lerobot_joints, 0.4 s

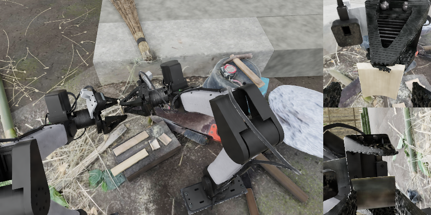R joints 8 88 42 11 -72 60, 305 -7 229, 13 97 -19, -8 -18 -98, 39. L joints -6 92 43 10 73 37, 310 13 214, 12 -98 -18, -99 -12 2, 71. Camera -100 7 795, 53 -18 -83, -32 -95 0
{"right_j1.pos": 7.9, "right_j2.pos": 88.0, "right_j3.pos": 42.2, "right_j4.pos": 11.3, "right_j5.pos": -72.0, "right_j6.pos": 59.8, "right_grip.pos": 41, "left_j1.pos": -6.0, "left_j2.pos": 92.3, "left_j3.pos": 43.1, "left_j4.pos": 10.3, "left_j5.pos": 72.7, "left_j6.pos": 36.5, "left_grip.pos": 75}

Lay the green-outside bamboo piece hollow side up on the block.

{"right_j1.pos": 7.9, "right_j2.pos": 88.0, "right_j3.pos": 42.2, "right_j4.pos": 11.3, "right_j5.pos": -72.0, "right_j6.pos": 59.8, "right_grip.pos": 37, "left_j1.pos": -5.9, "left_j2.pos": 92.0, "left_j3.pos": 42.8, "left_j4.pos": 12.2, "left_j5.pos": 73.0, "left_j6.pos": 35.7, "left_grip.pos": 61}
